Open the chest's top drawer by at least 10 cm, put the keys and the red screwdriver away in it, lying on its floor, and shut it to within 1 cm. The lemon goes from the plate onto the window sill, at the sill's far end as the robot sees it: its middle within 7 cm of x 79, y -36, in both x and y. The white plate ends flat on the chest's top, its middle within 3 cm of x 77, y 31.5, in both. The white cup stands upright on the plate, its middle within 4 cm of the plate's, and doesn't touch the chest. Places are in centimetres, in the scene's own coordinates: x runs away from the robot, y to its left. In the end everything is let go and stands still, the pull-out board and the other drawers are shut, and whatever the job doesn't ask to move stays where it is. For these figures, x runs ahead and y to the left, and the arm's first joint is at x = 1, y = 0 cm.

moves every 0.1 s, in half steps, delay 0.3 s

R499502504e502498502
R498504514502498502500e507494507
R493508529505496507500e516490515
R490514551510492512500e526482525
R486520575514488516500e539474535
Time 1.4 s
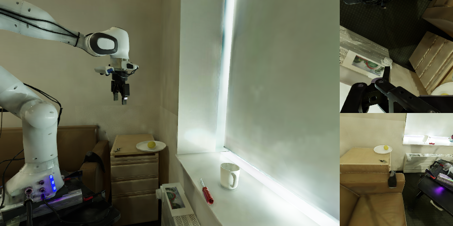C509 R438525461493599512432486572087e343459384

R487526595517484521500e551468547
R486530613519484523500e563464559
R485532629522484526500e575460573
R485536641524484528500e584460584
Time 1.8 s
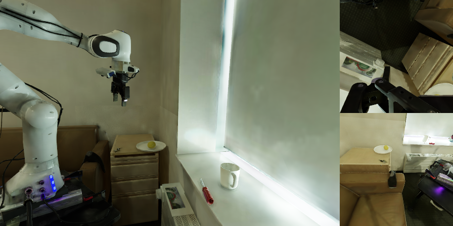C509 R436527465488598515431481570087e345458386

R486542652527484531500e592464596
R488548660529486533500e598468607
R489556666531490533500e603474618
R492566673531492531500e607484627
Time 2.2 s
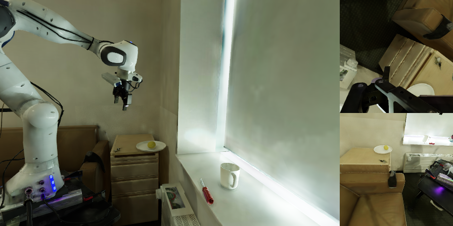C509 R431533484472593526430462561087e354452395

R494576675531496531500e608494635
R496586676532502529500e607506641
R501600672530506529500e606520645
R505612667530512527500e604532648
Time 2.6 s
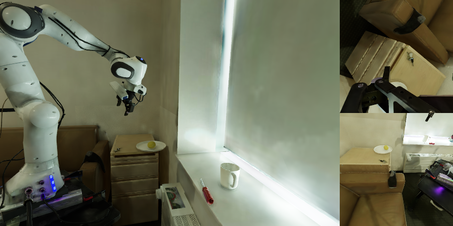C509 R426541507455581538437441550087e367449410

R509626657526516525500e599546650
R515642646525520520500e593560649
R515656636520524515500e586572648
R515670622516528513500e576584644
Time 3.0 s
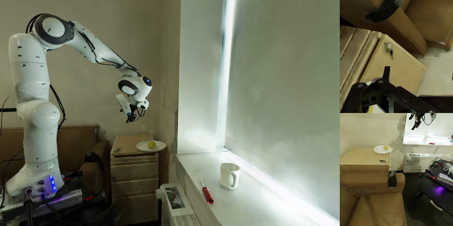C509 R423556530445565552449424542087e380451429

R515682606513530510500e569594639
R514692589507532507500e560604633
R511702571503534505500e551610626
R508706552498534500500e542616616
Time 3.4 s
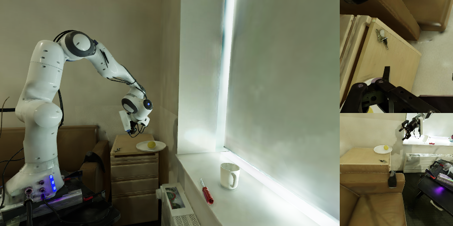C509 R422578548446553565463415539087e392460448

R505708533494534497500e534618605
R501704516491532494500e525618595
R500696502489530494500e519616584
R498688489485528494500e513612573
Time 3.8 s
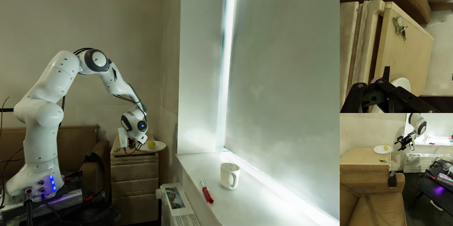C509 R422607556456550575475413543087e399474465

R495676479485526492500e508606564
R495660471483524491500e504598553
R493642468483520491500e499588544
R495622469485518492500e496576536
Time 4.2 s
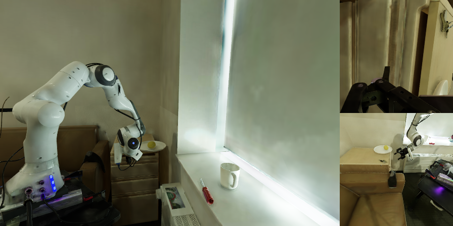C509 R420635554468554578481416551087e403490477

R496600473487514492500e495564530
R497576479489510492500e495550521
R500552488491506492500e494532515
R505528497493504495500e492518509
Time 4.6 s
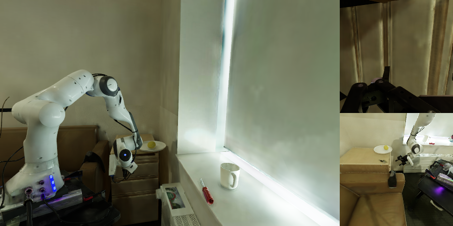C509 R418656548478560576486420559087e404502483

R507514505495502495500
R507506507497502495500
R505502507
R503504505
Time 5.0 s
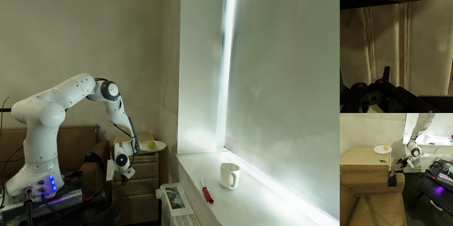C509 R417664545481563575487423562087e404508485

R503504505
R503504505
R501504504
R501504504
R501504504
R502504502
R504504503
R502504502
R504502503
